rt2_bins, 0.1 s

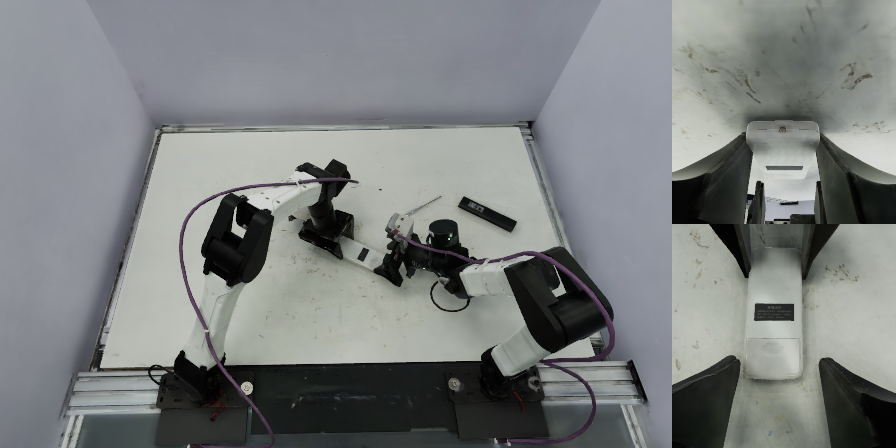R 291 -94 40, 44 79 -44, 88 -48 1, 65. L 340 7 15, -7 -14 -99, 87 -49 1, 54. Camera -170 19 950, 52 0 -85, -2 -100 -2

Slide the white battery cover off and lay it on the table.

0 128 128 128 128 128 128 75 128 128 128 128 128 128 155
